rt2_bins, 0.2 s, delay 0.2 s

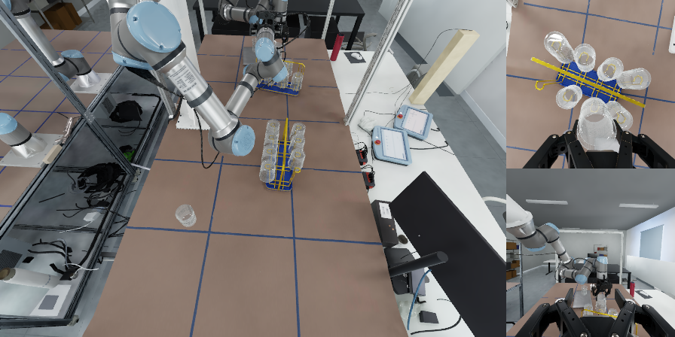R 418 62 552, 2 100 -4, 100 -2 1, 88. L 507 438 258, 0 0 -100, -99 -14 0, 71. Camera 403 -1122 1004, -2 57 -82, 100 5 1

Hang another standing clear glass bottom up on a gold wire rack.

0 128 128 128 128 128 128 1 128 128 118 128 128 128 137
